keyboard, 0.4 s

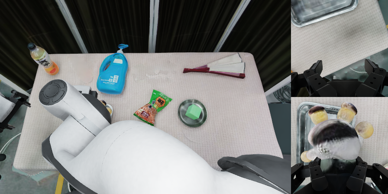R -206 721 166, 1 100 0, 100 -1 -5, 58. L -467 680 187, 0 100 0, -44 0 -90, 85. Camera 849, 1 93 36, 100 -1 0

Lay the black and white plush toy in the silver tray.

R> a20 f30 s20 q3 x40
